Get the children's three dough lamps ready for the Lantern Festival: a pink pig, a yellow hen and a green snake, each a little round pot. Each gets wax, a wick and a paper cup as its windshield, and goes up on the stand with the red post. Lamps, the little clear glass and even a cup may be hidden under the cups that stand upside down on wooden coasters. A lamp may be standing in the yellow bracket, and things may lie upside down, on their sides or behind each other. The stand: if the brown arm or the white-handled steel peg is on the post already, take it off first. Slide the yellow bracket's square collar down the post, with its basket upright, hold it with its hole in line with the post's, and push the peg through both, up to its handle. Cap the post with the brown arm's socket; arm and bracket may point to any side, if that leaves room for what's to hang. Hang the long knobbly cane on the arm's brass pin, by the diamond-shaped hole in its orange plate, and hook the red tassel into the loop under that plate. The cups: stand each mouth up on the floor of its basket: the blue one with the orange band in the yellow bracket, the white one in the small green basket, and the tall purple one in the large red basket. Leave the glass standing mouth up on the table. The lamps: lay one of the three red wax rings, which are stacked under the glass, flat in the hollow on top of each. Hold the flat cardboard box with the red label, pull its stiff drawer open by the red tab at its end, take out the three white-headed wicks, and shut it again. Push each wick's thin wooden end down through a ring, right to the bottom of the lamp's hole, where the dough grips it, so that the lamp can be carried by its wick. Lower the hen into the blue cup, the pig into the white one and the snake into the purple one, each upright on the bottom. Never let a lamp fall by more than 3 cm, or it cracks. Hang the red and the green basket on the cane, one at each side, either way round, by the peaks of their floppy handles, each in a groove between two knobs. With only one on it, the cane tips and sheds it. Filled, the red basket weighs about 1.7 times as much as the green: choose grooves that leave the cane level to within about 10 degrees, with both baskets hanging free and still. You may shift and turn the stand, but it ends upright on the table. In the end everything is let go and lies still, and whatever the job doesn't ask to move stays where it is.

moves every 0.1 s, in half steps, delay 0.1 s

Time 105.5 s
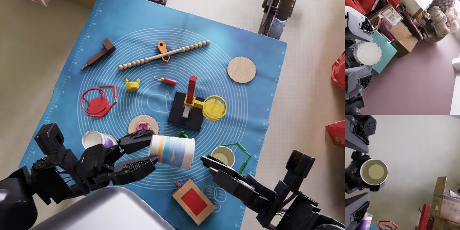C574 R510658275416474547493592538083e596623183 L495653279593471523498435424053e373623250

R467488515
R477492512
R479490511
R488494508
R496496505
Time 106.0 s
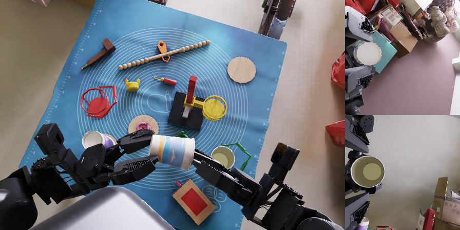C574 R504656278416473547492592538083e594626186 L495653279593471523498435424053e373623250

R499498503503500501460
R498498501503500501460
R498500501500500500460
R498500501500500500460
R498500501500500500460
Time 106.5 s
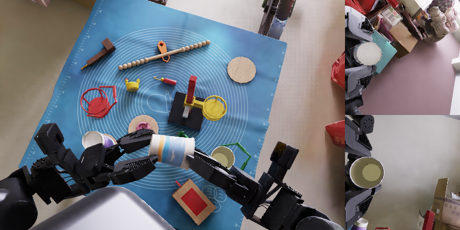C574 R503655278416472547491592539067e594626186 L495653279593471523498435424053e373623250

R498502501500500500460
R498502501500500500460
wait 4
L502500499500500500514
L502500499500500500514
L502498499500500500512
